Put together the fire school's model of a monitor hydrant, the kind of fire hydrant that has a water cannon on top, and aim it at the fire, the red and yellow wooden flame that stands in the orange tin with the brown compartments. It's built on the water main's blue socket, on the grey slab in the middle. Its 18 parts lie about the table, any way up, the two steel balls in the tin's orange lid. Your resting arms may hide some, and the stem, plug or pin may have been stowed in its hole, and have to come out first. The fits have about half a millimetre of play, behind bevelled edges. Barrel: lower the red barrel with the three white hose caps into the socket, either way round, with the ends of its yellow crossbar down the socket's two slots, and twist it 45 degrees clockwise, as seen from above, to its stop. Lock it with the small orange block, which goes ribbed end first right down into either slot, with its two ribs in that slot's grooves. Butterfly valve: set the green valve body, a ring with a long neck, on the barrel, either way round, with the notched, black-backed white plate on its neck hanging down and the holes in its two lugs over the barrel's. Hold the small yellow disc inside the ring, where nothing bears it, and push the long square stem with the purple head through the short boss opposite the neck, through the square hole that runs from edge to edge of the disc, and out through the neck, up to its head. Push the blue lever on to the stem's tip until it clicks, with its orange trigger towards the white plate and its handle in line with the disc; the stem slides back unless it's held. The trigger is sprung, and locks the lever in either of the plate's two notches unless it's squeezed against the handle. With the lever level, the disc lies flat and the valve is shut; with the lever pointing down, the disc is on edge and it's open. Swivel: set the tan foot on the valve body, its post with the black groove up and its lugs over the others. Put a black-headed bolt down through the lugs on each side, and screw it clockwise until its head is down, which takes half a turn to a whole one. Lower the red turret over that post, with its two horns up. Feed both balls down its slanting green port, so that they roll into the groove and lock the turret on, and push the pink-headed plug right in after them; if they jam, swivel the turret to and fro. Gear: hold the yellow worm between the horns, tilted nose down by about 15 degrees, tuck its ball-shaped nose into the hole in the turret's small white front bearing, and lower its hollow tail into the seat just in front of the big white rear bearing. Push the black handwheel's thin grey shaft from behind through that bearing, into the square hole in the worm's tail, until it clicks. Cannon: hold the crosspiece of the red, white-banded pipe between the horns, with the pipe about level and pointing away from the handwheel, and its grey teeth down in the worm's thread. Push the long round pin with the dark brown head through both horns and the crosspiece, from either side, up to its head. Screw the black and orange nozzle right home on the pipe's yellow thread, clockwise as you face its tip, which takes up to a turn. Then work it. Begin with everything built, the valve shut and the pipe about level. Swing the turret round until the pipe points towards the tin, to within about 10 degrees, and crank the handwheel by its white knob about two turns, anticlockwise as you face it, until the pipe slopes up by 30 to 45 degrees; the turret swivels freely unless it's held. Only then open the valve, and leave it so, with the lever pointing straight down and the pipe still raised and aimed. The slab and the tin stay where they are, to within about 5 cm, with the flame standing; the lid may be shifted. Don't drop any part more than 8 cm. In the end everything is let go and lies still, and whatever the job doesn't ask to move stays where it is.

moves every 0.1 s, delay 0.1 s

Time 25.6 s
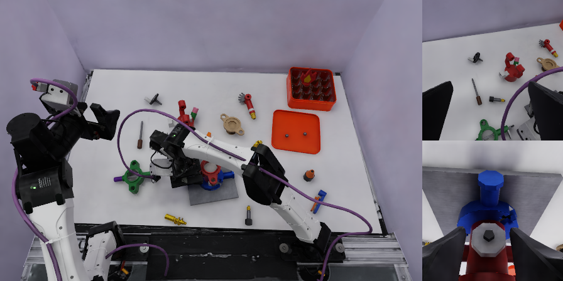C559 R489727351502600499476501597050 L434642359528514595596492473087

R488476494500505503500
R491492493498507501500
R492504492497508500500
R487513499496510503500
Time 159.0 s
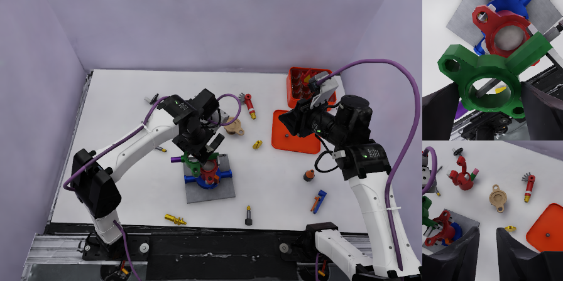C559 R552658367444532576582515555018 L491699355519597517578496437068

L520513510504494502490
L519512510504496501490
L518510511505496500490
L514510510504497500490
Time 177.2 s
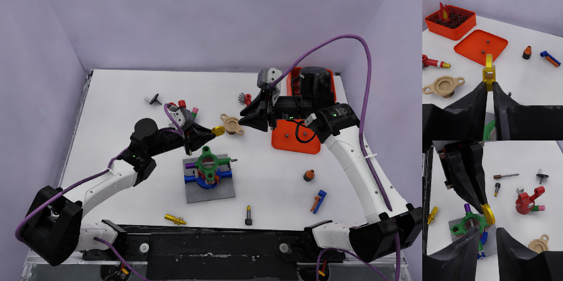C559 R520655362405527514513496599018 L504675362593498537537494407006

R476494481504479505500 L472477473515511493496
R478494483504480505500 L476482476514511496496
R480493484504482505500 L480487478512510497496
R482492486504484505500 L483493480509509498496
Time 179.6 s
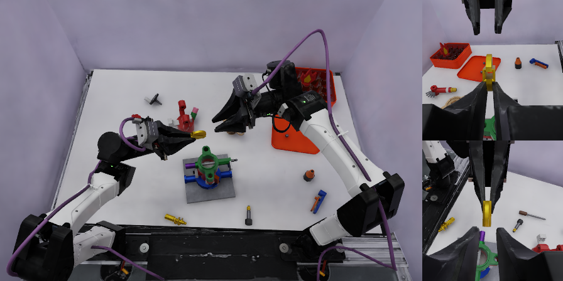C559 R503654354404517476474486596018 L491664351596483521524513404006

R500503501
R500503501
R500502502
R500501501
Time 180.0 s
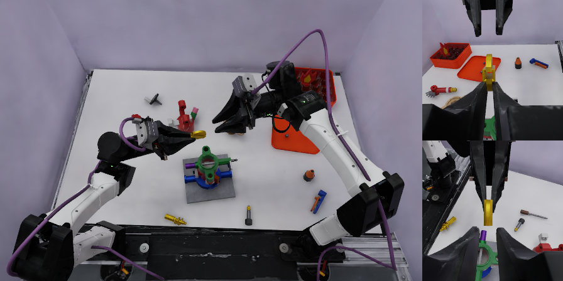C559 R504655354404517476474487596018 L491664351596483521524513404006

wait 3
R494504502500502500500
R488507504501503501500
R488507504
R488507503
R489502502501503501500
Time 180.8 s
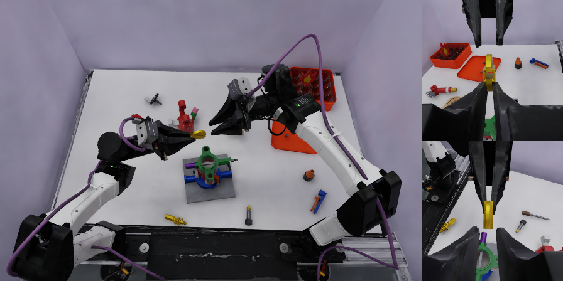C559 R501657354404517475473488596018 L491664351596483521524513404006

R489504501
R491504500
R492504501500502500500
R493504501
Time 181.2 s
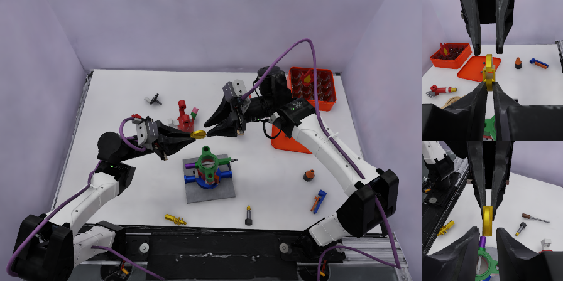C559 R498658354404516475473487595018 L491664351596483521524513404006

R493505500
R492508499499502499500
R494507500
R496504502
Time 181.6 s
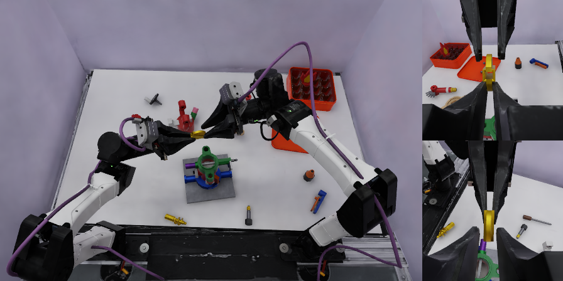C559 R496659353405516475473487595018 L491664351596483521524513404006

R498503503
R499504504
R499504503
R499504503
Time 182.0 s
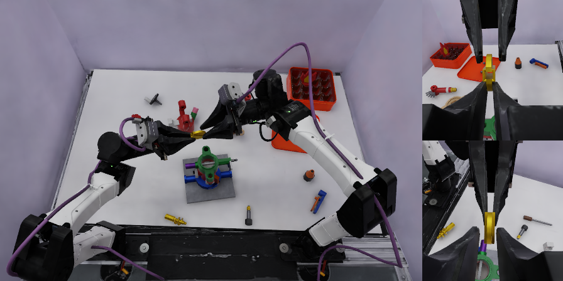C559 R496659352405516475472487595018 L491664351596483521524513404006

R499503503
hold
hold
hold
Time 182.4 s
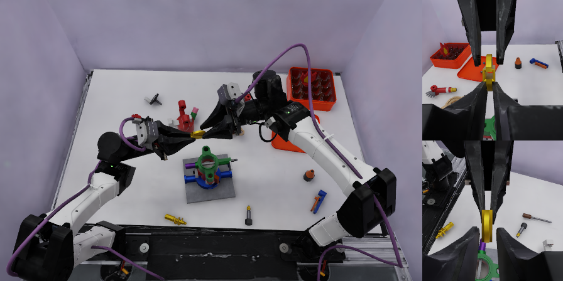C559 R495660353404517477475488596018 L491664351596483521524513404006

R501499498501499500500
R501498497
R501499497
R501499497
R501499498
R501498498
R501498498
R501498498
R501498498
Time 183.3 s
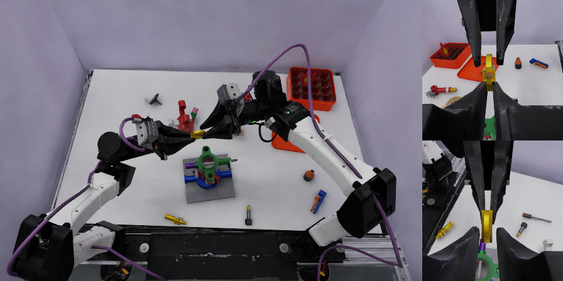C559 R495661353404517477475488596018 L491664351596483521524513404006

R500497499
R500496499
R500496499
R500496499
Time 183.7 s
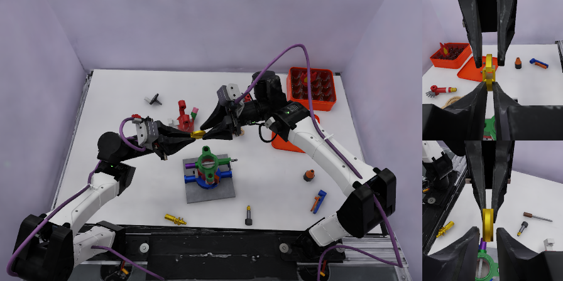C559 R495661353404517477474488596018 L491664351596483521524513404006

R500496499
R500496499
R500496499
R500497499500499500481
R500498499500499500481
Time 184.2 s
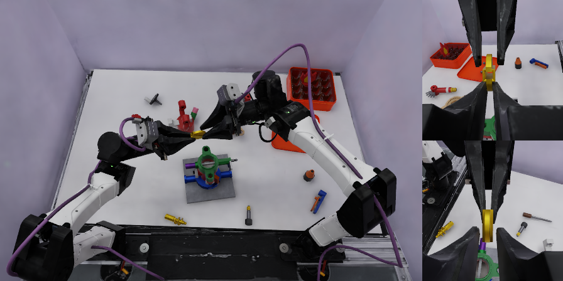C559 R495660353404517476474488596015 L491664351596483521524513404006

R500499499500499500489
R500500500500499500495
R500500500499499500495
R500501500499499500495
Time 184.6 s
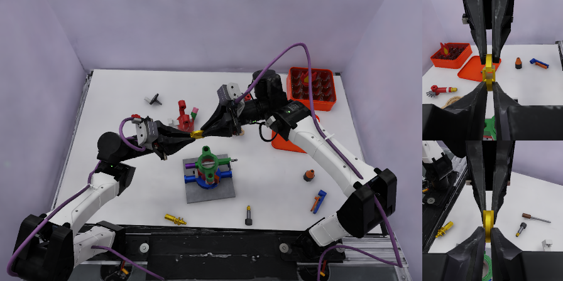C559 R495660353404517476474487596005 L491664351596482522524513404006

hold
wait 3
L500500500500500500515
L500500500500500500515
L500500500500500500513
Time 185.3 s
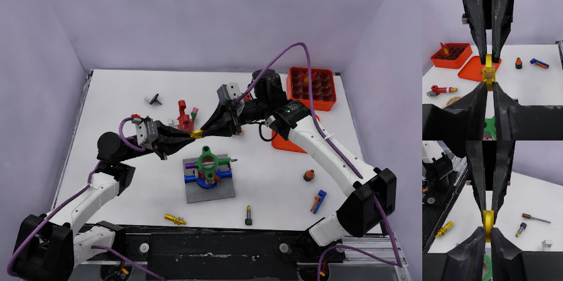C559 R495660353404517476474487596005 L491664351596482522524514404006

hold
R500501503
R500501503
R500501503
R500501503 L492499498
R500501503 L485498496
R500501503 L481497494
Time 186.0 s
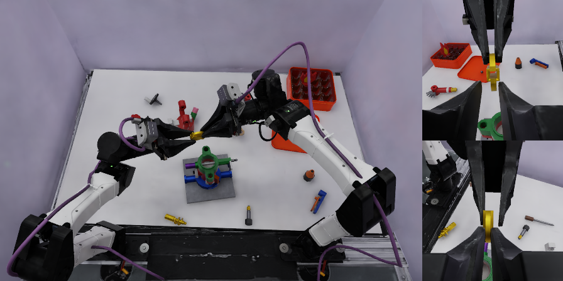C559 R495660352405516473471488595006 L491664351596482521524514404019

R500501503 L485496493
L488494491
L490495491
L489495492
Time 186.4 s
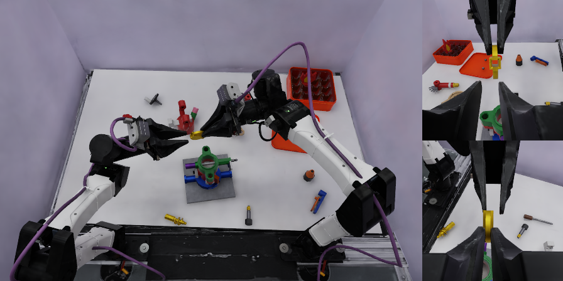C559 R495660352405517475472488595006 L486664351596483523525513404019

L489494492
L490495492
L491496491
L491496492
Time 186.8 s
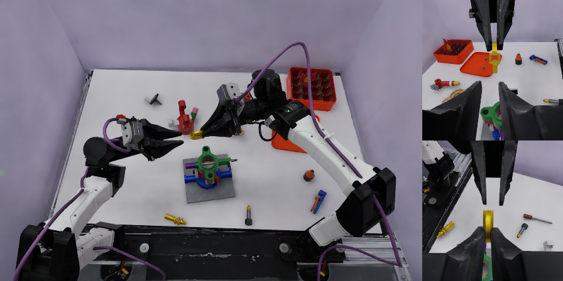C559 R495660353405517475473488595006 L482664350596483523525512404019

L494496493
L497496494
L499497494
L499497495
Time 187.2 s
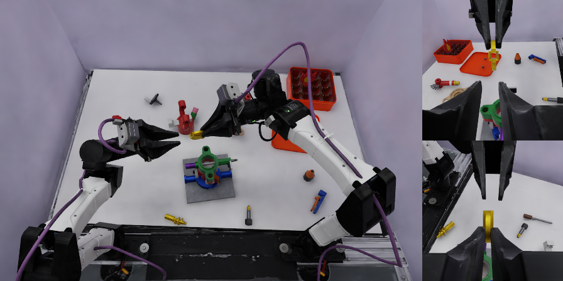C559 R495660353405517475473488595006 L481663349596483522524513404019

L499498496
L499498497
L499499498
hold
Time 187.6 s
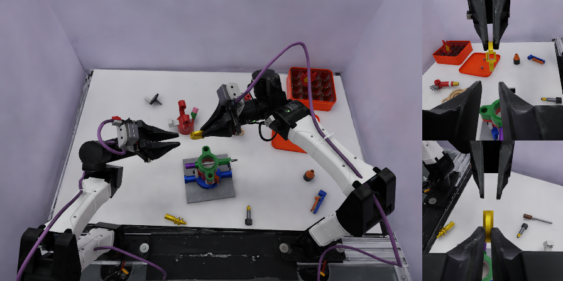C559 R495660353405517475473488595006 L481663348596482521524513404019

hold
hold
hold
hold
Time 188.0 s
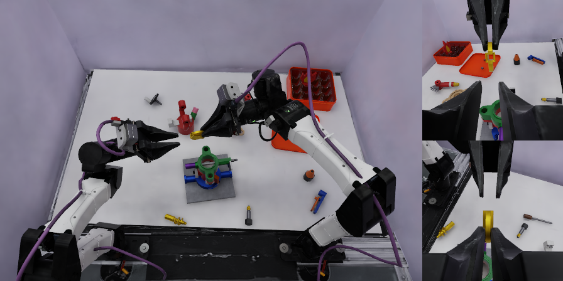C559 R495660353405517475473488595006 L480663348596482521524514404019

L495505493498496499513
L490509486497491497513
L491520483495484499509
L495526487494478501500
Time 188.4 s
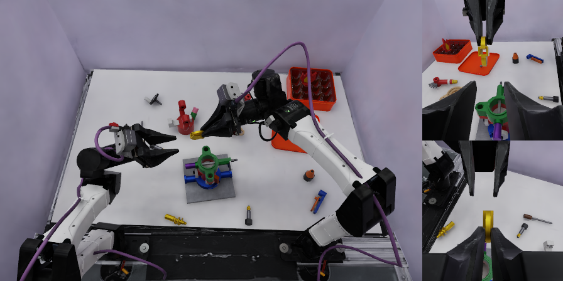C559 R495660353405517475473488595006 L479664345596482523525513404031

L500535498492475507500
L504546507489474513500
L503554517487473520500
L501558520488473526500
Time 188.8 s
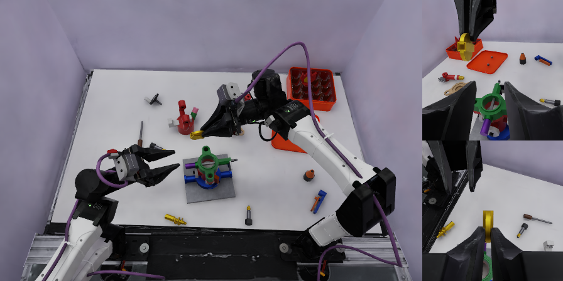C559 R495660353405517475473488595006 L481668336591482538541514410032

L498549518494475530500
L496537516500477531500
L495530515504480531500
L495528515506482531500
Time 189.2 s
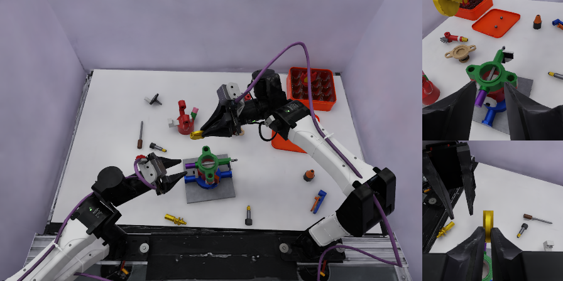C559 R495660353405517475473488595006 L484681337586505551550515415032

L492522516507484529500
L489513517509486525500
L488504517510487521500
L490499516511489519500
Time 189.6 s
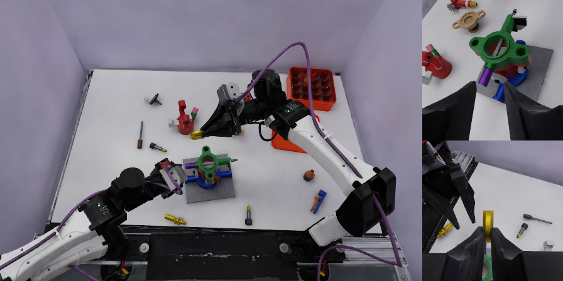C559 R495660353405517475473488595006 L484693339574528561553531421032

L497500511511493521500
L502502509511495523500
L506503508512497525500
L506504509512498526500
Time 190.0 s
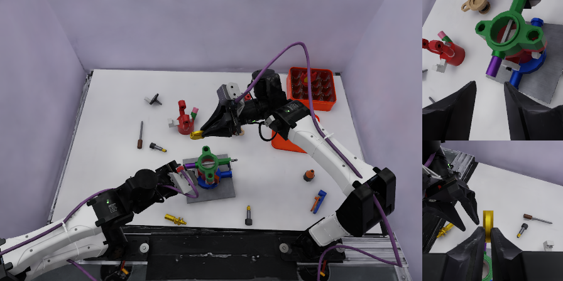C559 R495660353405517475473488595006 L483698341562540568548549427032

L506502511513499526500
L506501512514499525500
L508500512515501524500
L510497512515502522500
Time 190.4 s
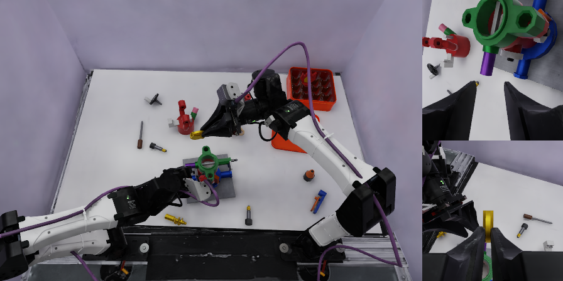C559 R495660353405517475473488595006 L484705343549551571531565431032

L509492512514502516500
L510488511512502510500
L510486510510501506500
L511488509508501504500
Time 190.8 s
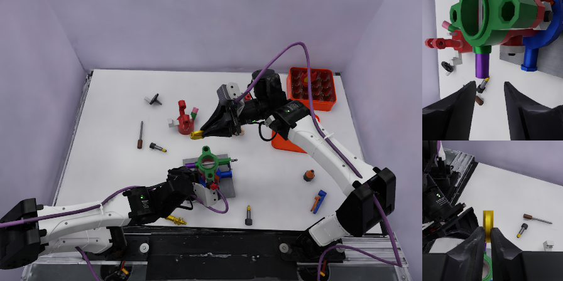C559 R495660353405517475473488595006 L484710344540555573516574435032

L512491508506501504500
L512492507506502504500
L512491507506502504500
L512489506506501502500
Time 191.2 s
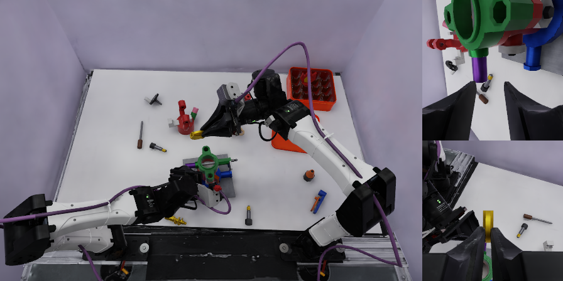C559 R495660353405517475473488595006 L484712346536556574510577437032

L511487505505501500500
L512485504505501498500
L512485503504502498500
L511485503504502497500
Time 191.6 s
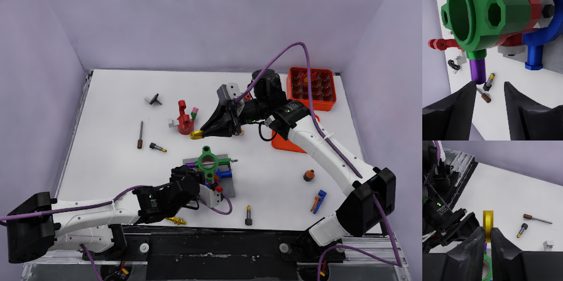C559 R495660353405517475473488595006 L484713347534557575507578438032

L511486503504501497500
L510488503503501497500
L507492502
L503496501
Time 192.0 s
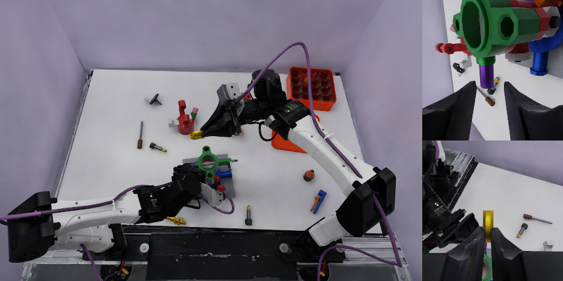C559 R495660353405517475473488595006 L487710347536554576508580440032

hold
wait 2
L503503505499502499500
L507505511499504497500
L507505510499504497500
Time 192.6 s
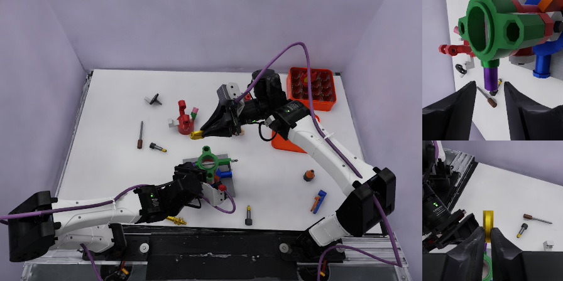C559 R495660353405517475473488595006 L488709348537553576508580441032

L505508511498503498500
L503510508498503499500
L501513509498503500500
L499512507
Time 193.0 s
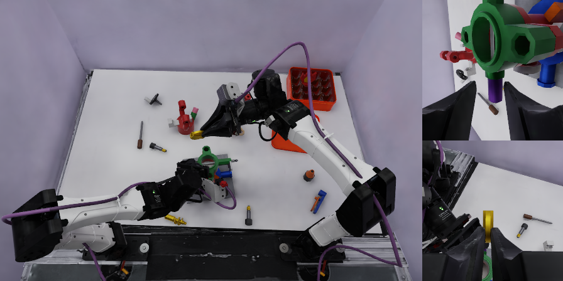C559 R495660353405517475473488595006 L489709351539552576508580441032

L498513505498502500500
L497514504498501501500
L495515505
L495516505497500501500
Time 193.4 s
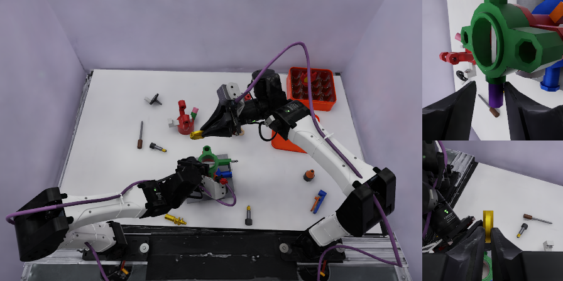C559 R495660353405517475473488595006 L489710354539552576508580441032

L496514503
L497512500
L498510499
L498510498
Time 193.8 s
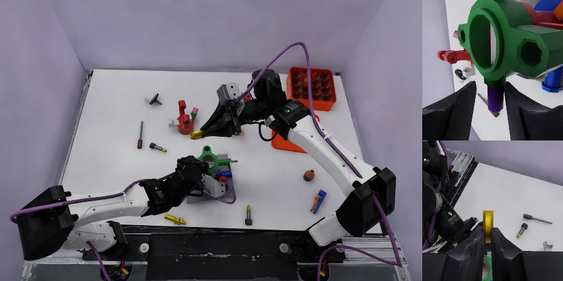C559 R495660353405517475473488595006 L489712355537553576508580441032

L498510498
L498510498
L498508498
L498506499
